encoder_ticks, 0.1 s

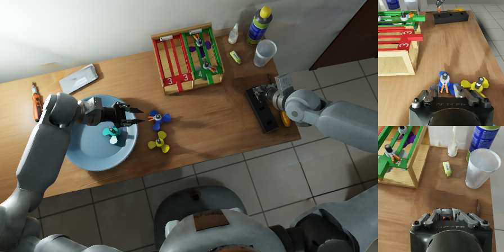R joints -137 -19 72 115 108 -21 28, 492 -303 95, 55 11 -83, 21 -98 1, 25. L joints 26 -32 21 -87 -25 14 70, 463 156 102, 0 -71 -70, -100 0 0, 33. Camera 160 34 1109, 22 -4 -97, -19 -98 0
488,1827,2868,3358,3281,1805,2371,25,2338,1687,2282,1062,1761,2202,2846,33

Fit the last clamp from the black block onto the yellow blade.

494,1850,2867,3365,3242,1805,2312,0,2353,1687,2273,1072,1710,2190,2853,40
